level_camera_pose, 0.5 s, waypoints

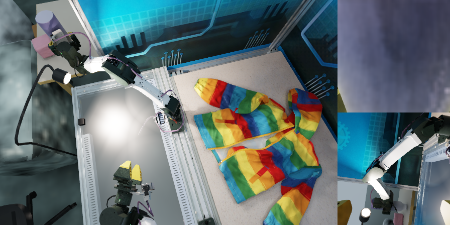R -137 723 58, 22 2 98, 16 98 -6, 92. L -559 747 697, -57 1 82, 82 -3 57, 84. Camera 922, 0 93 36, 100 0 0
R466681265522502598516598494092 L360687424443501582582497557084

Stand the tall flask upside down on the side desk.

R466681265522502598517598494093 L360694424444504583583496556042
